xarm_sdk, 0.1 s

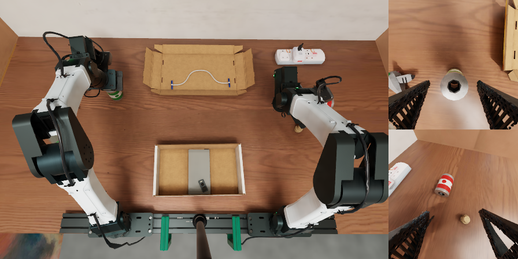R 378 -375 112, 21 -75 -63, -94 -32 8, 91. L 484 336 88, 40 3 -92, 1 -100 -2, 89. Camera 65 30 790, 32 -1 -95, 0 -100 1
right.set_servo_cartesian([378.5, -374.9, 112.4, 173.0, -50.8, -65.7])
right.set_gripper_position(813)
left.set_servo_cartesian([484.4, 335.5, 88.4, -178.5, -23.4, 0.1])
left.set_gripper_position(792)

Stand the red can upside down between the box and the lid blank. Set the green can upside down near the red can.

right.set_servo_cartesian([406.8, -418.6, 121.7, 178.2, -56.1, -78.3])
right.set_gripper_position(809)
left.set_servo_cartesian([484.4, 335.4, 88.4, -178.5, -23.4, 0.1])
